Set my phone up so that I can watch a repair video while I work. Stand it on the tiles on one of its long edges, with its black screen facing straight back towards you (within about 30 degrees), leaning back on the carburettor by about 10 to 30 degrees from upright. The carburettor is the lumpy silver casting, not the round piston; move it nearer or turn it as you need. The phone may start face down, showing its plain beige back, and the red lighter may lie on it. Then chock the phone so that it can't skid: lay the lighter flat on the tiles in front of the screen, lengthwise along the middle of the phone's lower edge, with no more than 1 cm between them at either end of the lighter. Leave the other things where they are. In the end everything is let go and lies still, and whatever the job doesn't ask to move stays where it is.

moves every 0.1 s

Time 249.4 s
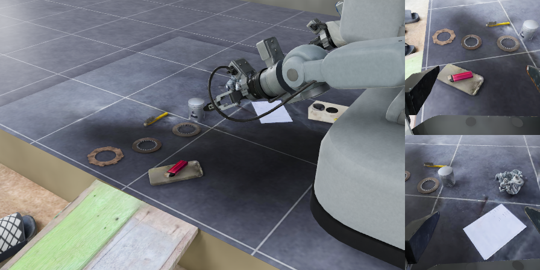C530 R568633591428558539546498589102e699558528 L507630505442556559572501570101e610558399

R496503506499500499500
R492506512
R486509522499500498500
R484513527498500496500
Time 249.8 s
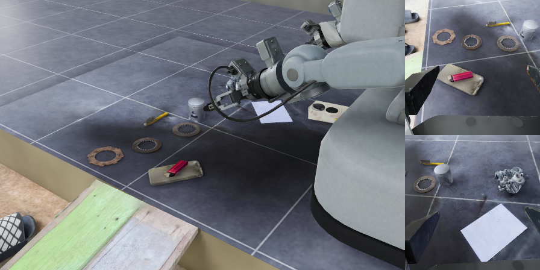C530 R564636596430561537546498589102e696563532 L507630505442556559572501570101e610558399

R483510528499500496500e483522528
R483510528499500497500e483520530
R482513528498500496500
R481514529498500496500
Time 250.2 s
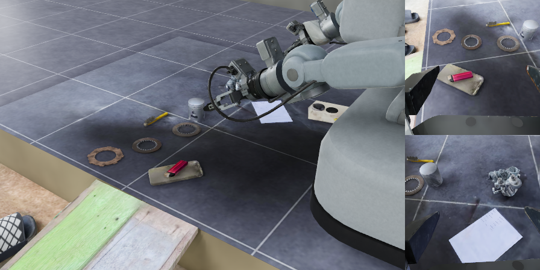C530 R557641608434566536546498589102e688572542 L507630505442556559572501570101e610558399

R487508519
R488509518498500497500
R485514522497500496500e481511532
R480512531498500497500e478511539
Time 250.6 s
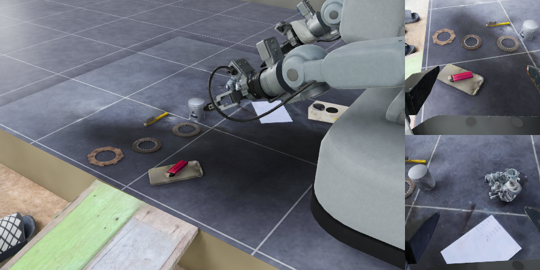C530 R551645617437570534546499589102e680577552 L507630505442556559572501570101e610558399

R489510520499499497500
R489510519499500497500
R485514522498500496500
R481513529498500496500e475505536
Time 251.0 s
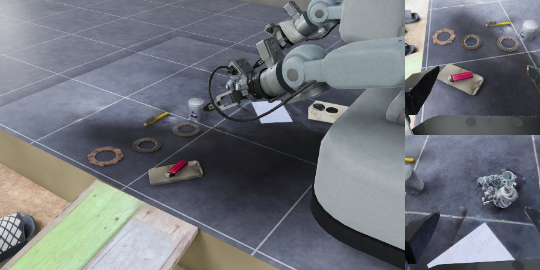C530 R545650625440573532546499589102e672580562 L507630505442556559572501570101e610558399

R488509519498500497500e486498531
R490510521499500497500
R485514523498499496500
R482514529498500496500
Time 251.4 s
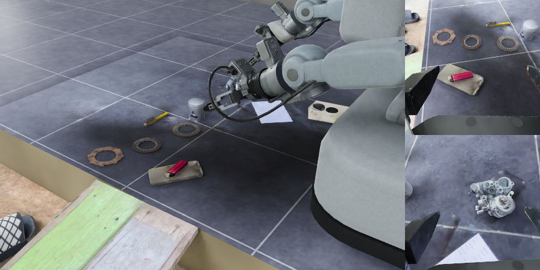C530 R539654634443577530546500589102e664580573 L507630505442556559572501570101e610558399

R489509520e484495527
R491509516499500497500e487492527
R492510518499499496500
R489507518
